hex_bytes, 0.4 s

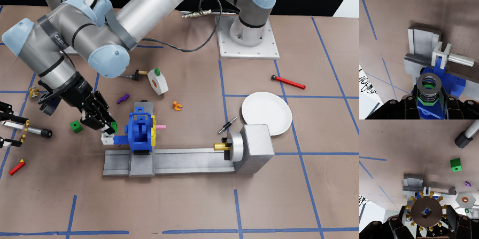R -382 623 300, 82 57 3, -9 8 99, 68. L -161 648 338, 54 78 -32, -5 41 91, 34. Camera 792, 5 87 49, 100 -5 0

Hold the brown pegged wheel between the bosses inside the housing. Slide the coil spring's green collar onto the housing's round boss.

800800800800800800AD47DA80983D8127E0809FFF
